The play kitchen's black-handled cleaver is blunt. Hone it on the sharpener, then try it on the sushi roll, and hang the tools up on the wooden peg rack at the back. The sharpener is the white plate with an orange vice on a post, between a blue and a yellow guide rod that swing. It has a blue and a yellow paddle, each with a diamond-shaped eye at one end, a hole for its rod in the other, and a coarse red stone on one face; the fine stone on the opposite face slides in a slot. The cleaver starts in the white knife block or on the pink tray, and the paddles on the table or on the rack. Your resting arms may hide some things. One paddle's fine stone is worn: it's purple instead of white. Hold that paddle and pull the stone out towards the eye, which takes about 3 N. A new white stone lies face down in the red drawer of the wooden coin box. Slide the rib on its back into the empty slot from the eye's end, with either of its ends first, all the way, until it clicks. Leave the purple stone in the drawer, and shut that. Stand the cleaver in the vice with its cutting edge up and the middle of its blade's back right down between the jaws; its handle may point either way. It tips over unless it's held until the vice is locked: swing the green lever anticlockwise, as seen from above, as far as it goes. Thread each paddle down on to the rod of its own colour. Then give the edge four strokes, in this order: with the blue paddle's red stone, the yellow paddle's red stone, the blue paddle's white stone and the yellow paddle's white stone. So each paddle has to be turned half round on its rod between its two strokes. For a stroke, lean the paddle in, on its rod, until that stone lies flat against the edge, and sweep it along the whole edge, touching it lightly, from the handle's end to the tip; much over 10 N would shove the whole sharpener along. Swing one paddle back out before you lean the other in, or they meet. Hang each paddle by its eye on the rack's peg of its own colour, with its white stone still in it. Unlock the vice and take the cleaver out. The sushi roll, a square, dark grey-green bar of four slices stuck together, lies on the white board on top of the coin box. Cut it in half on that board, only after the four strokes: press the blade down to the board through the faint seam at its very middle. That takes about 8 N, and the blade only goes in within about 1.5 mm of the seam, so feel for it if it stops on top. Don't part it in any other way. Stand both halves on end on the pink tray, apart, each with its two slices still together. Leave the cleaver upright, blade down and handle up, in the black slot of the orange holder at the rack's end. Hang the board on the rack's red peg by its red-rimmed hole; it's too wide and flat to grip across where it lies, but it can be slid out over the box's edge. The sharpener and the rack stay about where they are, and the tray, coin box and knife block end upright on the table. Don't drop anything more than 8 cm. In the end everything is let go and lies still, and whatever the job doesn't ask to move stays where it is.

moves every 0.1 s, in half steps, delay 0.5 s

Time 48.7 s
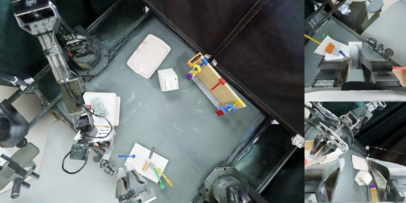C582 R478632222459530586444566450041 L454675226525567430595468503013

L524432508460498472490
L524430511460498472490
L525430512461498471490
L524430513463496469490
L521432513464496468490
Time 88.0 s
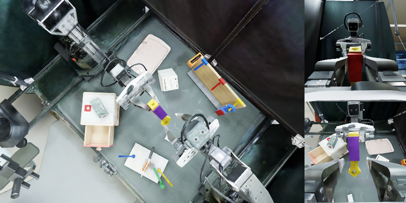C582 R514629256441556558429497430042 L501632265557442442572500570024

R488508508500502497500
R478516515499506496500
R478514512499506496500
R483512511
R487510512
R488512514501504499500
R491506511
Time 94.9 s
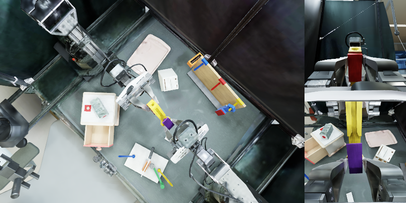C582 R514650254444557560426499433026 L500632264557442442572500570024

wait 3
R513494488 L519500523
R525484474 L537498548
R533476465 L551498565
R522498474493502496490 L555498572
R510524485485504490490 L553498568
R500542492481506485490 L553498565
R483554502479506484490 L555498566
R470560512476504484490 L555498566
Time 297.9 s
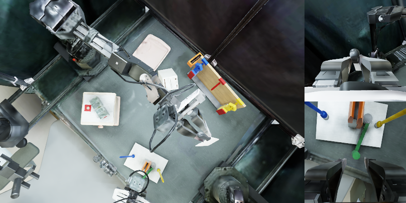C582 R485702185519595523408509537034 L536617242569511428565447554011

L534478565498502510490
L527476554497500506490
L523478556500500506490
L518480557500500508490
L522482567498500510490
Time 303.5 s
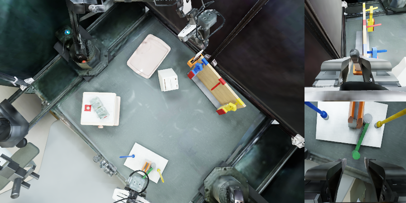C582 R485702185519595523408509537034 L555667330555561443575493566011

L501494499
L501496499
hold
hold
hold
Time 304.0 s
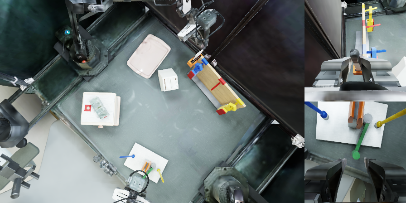C582 R485702185519595523408509537034 L554666330555561443575492565011

L501496499499502496490
L501492499497504491490
L500494500497502494490
hold
L498504504
L497506506
L497504506
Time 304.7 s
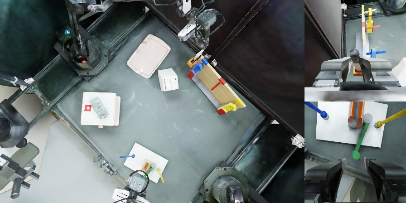C582 R485702185519595523408509537034 L555665330556559442576491564011

L500504506
L498502504
L500502503
hold
hold
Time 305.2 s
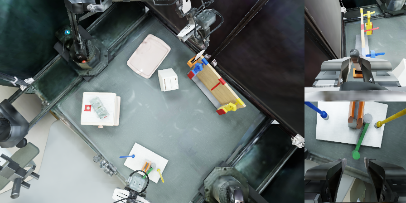C582 R485702185519595523408509537034 L555665329556558441577490564011

hold
L500506500
L500512500
L500516500
L500518500501500499490
L501522499
L501522499
L500522497
L500526497500502500490
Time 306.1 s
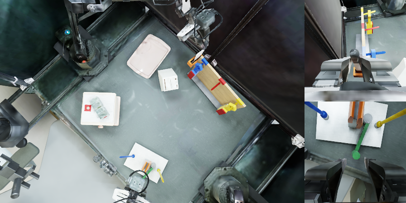C582 R485702185519595523408509537034 L554665330557558442576490564011

L500524497
L500526497
L501530499
L501530499
L501534499
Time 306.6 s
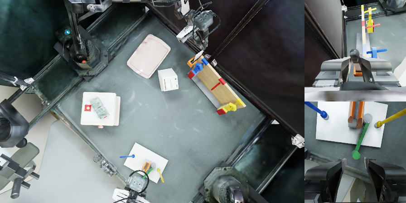C582 R485702185519595523408509537034 L554668330558557442576488564011

L501534499
L501534499
L501532499
L501534499
L501532499
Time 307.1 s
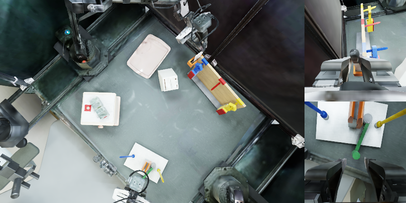C582 R485702185519595523408509537034 L554670330558557442576487563011

L501534499
L499536499
L500534500
L501532499
L500532497
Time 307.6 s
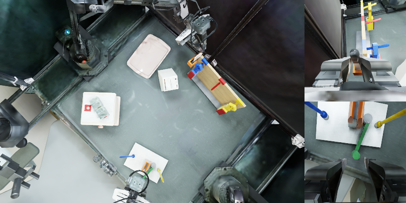C582 R485702185519595523408509537034 L555673330558557442576487563011

L499534499
L500534497
L500534497
L500534497
L499534499
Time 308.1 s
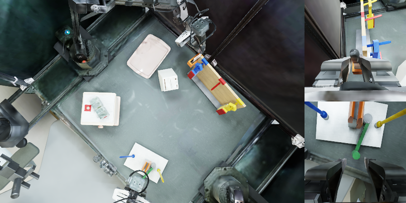C582 R485702185519595523408509537034 L555677330558557442576487563011

L499532499
L500532497
L499534499
L499534499
L499532499
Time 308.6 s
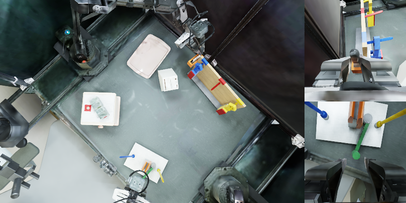C582 R485702185519595523408509537034 L555680330558557442576487563011

L499528499
L499524499
L499520499
L499518499
L499520499
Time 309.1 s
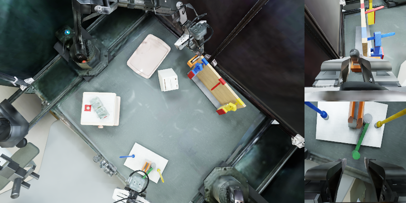C582 R485702185519595523408509537034 L555683330558557442576487563011

L499512499
L499506499
L499504499
L499504499
L499504499
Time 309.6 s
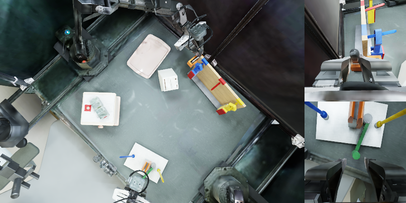C582 R485702185519595523408509537034 L555685330558557442576487564011

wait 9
L500502500501500501517
L500502500501500501517
L500502500500500500514
L504492499
L504492499
L503494500
L503494500
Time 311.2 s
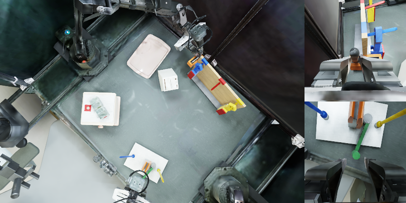C582 R485702185519595523408509537034 L555686330557558442577488563019

L485478517
L468460533
L455430554500500497527
L449406565502498496527
L450392537500498494516
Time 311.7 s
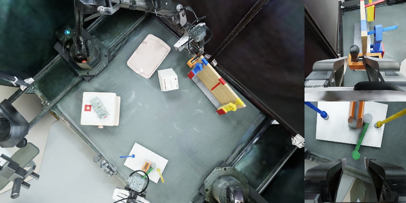C582 R485702185519595523408509537034 L554687330557558442576489563027

L452386504499502490500
L466406464499504487500
L479430440498504486500
L489446422498504486500
L493462435497504489500
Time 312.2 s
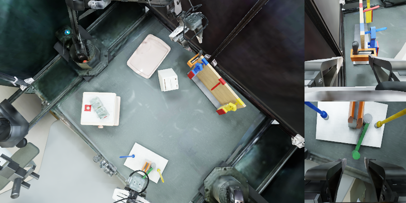C582 R485702185519595523408509537034 L547677338557558441576489564053

L492464436496504490500
L490466435496502490500
L488460420495502489500
L490468432496502490500
L488470435496502490500
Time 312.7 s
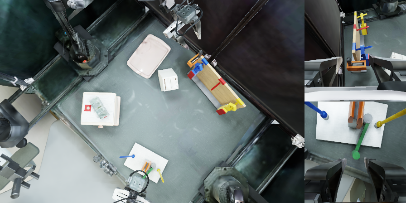C582 R485702185519595523408509537034 L542661330561552440576484563054

L485472432495502491500
L482466420495502489500
L483474436495504491500
L479476437495504491500
L476474437495502491500
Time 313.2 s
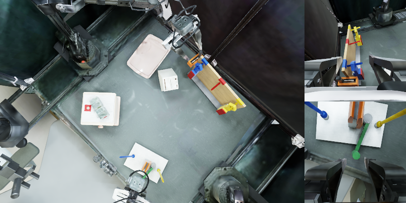C582 R485702185519595523408509537034 L540655316563545437576481562054

L469470421495502491500
L475478436496502493500
L470480440494502494500
L465480440493500496500
L458476430492502494500
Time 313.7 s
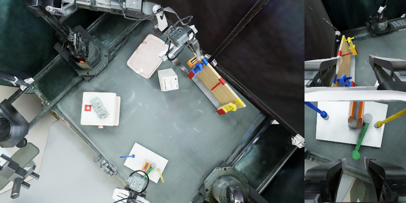C582 R485702185519595523408509537034 L537650302565539435575480563054

L465482440494504494500
L462486448496502496500
L455486446494500497500
L445482436493500496500
L456488448494502497500
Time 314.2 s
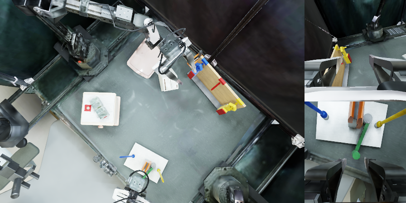C582 R485702185519595523408509537034 L530646288566533433575480563054

L453492454494502500500
L447496456496500501500
L434494445493502501500
L449496455
L447502462497502503500
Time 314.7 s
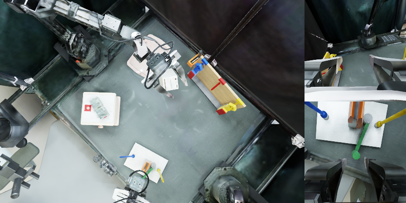C582 R485702185519595523408509537034 L522643277566528431575481564054

L441506467498500504500
L426506460497502506500
L441506467
L443512474498502504500
L435518479498500507500
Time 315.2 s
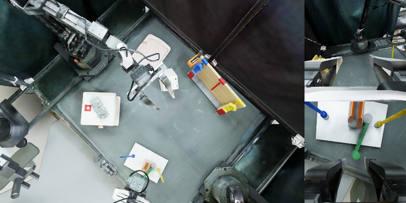C582 R485702185519595523408509537034 L511642268566526429575485564054

L420520474498500510500
L440516477501502507500
L440522486503502509500
L436528494504502510500
L422532491505502511500
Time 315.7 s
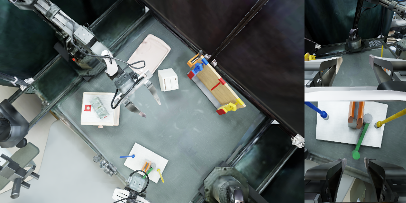C582 R485702185519595523408509537034 L498643262565526428576490565054

L439526491504504510500
L441530498504502513500
L439538506507502513500
L425544505510504513500
L442534500508506509500
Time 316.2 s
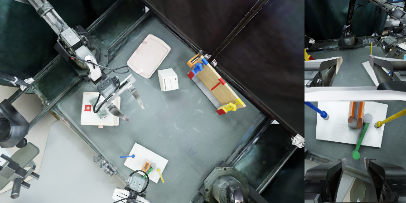C582 R485702185519595523408509537034 L484647259563528428576495565054

L446536507510504507500
L443544516511504509500
L430550517512506510500
L447540511511506509500
L451540516513506507500
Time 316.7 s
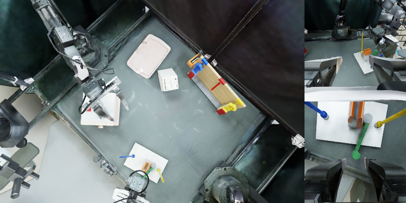C582 R485702185519595523408509537034 L470652260559536428577501563054

L448548524515506507500
L436554528517508509500
L451542519514508506500
L456542523515506505500
L457550533518506505500
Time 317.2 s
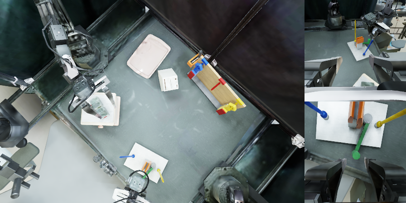C582 R485702185519595523408509537034 L458660263554544428579504562054

L447554534520510506500
L458542526515508505500
L468538525514506503500
L474536525516506502500
L478534523514506500500
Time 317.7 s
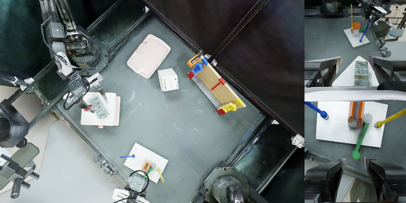C582 R485702185519595523408509537034 L447668269548554431580504560054

L481528518513506499500
L484524515510506499500
L487520512510506499500
L490518510510506499500
L491518508509506497500
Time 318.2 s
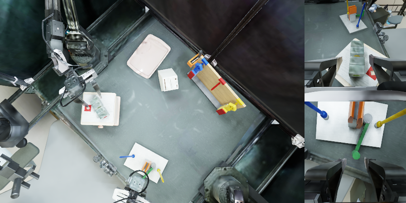C582 R485702185519595523408509537034 L439676276542563435582504557054

L491518508509504497500
L490518510509504497500
L493514507507504496500
L497510503506504497500
L501506499504502496500
